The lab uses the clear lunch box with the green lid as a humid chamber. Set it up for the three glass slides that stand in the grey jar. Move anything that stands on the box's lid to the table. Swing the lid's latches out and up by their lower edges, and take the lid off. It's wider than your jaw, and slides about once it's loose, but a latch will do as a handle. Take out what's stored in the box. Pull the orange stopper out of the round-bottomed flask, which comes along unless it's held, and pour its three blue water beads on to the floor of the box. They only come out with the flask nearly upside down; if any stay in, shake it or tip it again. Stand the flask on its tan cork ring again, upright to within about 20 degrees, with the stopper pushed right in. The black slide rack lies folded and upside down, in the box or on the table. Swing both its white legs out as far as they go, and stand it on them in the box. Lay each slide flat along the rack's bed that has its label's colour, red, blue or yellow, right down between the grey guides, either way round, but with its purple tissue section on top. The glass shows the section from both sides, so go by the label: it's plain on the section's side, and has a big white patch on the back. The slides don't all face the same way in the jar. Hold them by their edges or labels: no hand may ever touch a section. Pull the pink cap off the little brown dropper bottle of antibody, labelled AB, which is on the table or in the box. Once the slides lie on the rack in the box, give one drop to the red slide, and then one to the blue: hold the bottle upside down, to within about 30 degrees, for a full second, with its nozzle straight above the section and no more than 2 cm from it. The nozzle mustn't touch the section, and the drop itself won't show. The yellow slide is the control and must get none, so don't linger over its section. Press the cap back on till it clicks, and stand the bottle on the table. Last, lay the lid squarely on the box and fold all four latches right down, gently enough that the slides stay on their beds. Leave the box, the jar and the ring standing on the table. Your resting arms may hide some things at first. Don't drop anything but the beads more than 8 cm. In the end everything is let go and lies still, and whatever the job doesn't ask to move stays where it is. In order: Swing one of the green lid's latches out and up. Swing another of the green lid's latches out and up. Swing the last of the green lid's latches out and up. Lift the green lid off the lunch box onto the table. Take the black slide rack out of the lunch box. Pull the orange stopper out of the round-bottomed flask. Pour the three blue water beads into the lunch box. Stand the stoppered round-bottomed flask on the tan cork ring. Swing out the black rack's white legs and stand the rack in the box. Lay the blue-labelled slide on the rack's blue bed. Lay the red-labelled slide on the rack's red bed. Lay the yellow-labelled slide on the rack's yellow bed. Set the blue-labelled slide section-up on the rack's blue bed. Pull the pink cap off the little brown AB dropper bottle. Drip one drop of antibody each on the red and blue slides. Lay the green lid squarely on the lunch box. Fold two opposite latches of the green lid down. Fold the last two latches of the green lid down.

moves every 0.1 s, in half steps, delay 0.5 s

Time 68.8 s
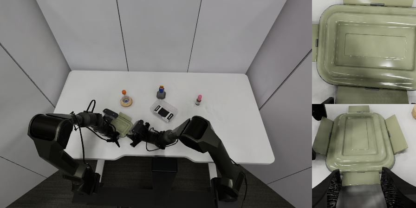C556 R465726359427553543552503585046 L441729354509598516587500451083

R498490502 L498496502
R498490502 L498496502
R498492502 L500496502
R500494502 L500496502
R500496502 L500498502
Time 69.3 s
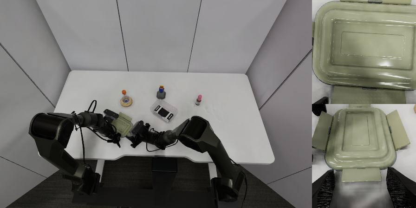C556 R465727358427554543552502586059 L442730353509599515587500451096

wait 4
R519484489 L498482498
R539472476 L496464496
R555460471 L496456492
R559454473500502500500 L493458490
R545454512502506494500 L496474492
R529460549503510488500 L498488494
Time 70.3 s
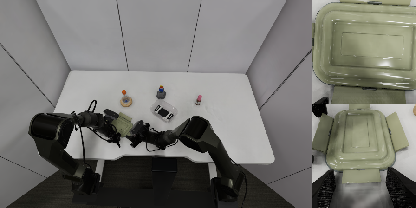C556 R466726358427554543552502586059 L442729353509598515587500451096

R519474559501510486500 L498498498
R517472567501510484500
R520466573499510482500
R522460579499510482500
R517470559499508486500
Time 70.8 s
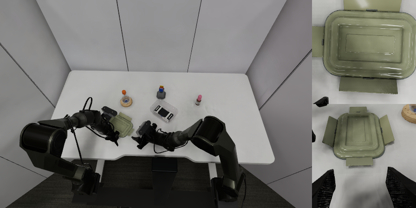C556 R475718355428555544553501585059 L441722352509599515586500449096

R525470555497508484500
R533466556495508482500
R541458566493510480500
R555464565487510475491
R567476557482508471491
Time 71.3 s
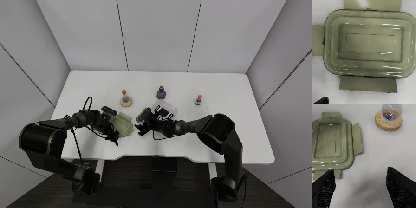C556 R479711368438562548559495581059 L441722352509599514587499450096

R558488539483504475495
R563498527477504475500
R571502520473502471500
R583508514466502470500
R586514504462500470500
